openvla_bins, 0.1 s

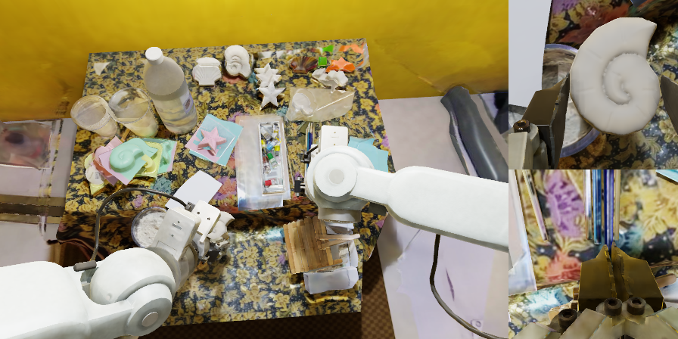R 129 46 757, 3 11 99, 100 7 -4, 2. L -83 121 684, 21 -8 98, 88 46 -15, 53. Camera 858, 0 -36 -93

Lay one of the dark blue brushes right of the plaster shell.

128 128 125 128 128 128 0 137 146 138 128 130 128 114
